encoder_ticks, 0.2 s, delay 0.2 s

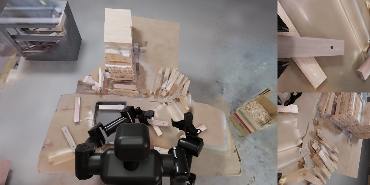R joints 26 -8 -25 -153 11 68 52, 361 -320 260, 79 25 -56, 30 -96 -1, 107. L joints -33 9 -64 -77 -6 35 -52, 394 -125 43, -7 -59 -81, -99 10 0, 54. Camera -89 -27 1428, 48 0 -88, 2 -100 1
2341,1957,1762,307,2173,2826,2635,107,1674,2155,1324,1177,1979,2451,1452,54

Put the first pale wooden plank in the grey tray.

2341,1957,1762,307,2173,2826,2635,107,1666,2157,1316,1180,1985,2450,1456,26
